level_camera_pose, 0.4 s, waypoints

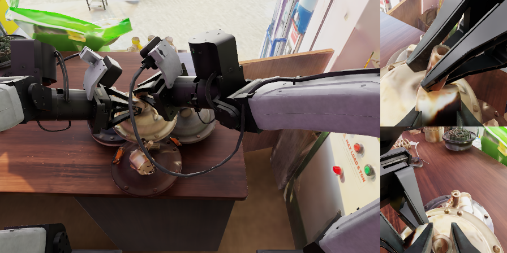R -99 362 382, -87 32 38, 41 2 91, 16. L -119 389 364, 82 44 38, 48 -14 -87, 24. Camera 556, 0 78 62, 100 0 0
R475591346413532538541502591016 L470597341582544538548486413024

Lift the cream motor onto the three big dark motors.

R475593346413532538541501591000 L471600341581544538548486413000
